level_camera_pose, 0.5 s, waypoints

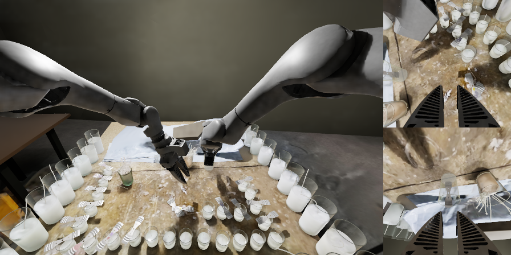R 108 521 670, 11 71 70, -99 0 17, 32. L -23 555 500, 42 91 -3, -34 12 -93, 32. Base. Camera 678, 1 50 87, 100 -1 0
R527630417511571570401500517032 L494639375542591497466512407032 B500500500

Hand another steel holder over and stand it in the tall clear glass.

R527630417511571570401500516033 L478657366522595479431500427033
